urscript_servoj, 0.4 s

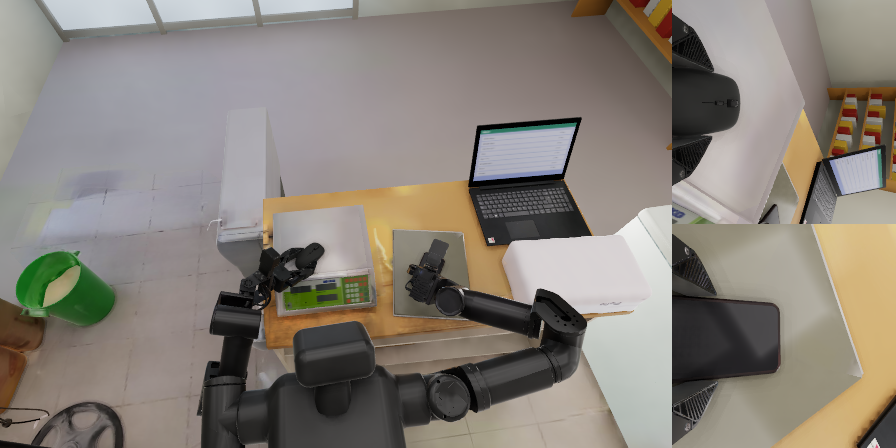R joints 74 -99 -52 -137 -129 -12 -73, 416 -345 17, 47 -29 -84, -54 -84 -1, 76. L joints -12 16 -9 -144 1 76 -43, 469 49 119, 60 -68 -42, -75 -66 0, 58. Camera -98 -18 1207, 53 -3 -85, -9 -100 -3
servoj([1.2878, -1.7333, -0.9083, -2.3862, -2.2445, -0.2084, -1.2675]) # right
rq_move(67) # right
servoj([-0.2113, 0.2814, -0.1614, -2.5125, 0.0089, 1.3250, -0.7463]) # left
rq_move(112) # left

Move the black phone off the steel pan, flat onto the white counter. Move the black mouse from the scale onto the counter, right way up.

servoj([1.2375, -1.7132, -0.9436, -2.3805, -2.2994, -0.1426, -1.2884]) # right
rq_move(121) # right
servoj([-0.2577, 0.2881, -0.1437, -2.5772, 0.0177, 1.4321, -0.7709]) # left
rq_move(148) # left
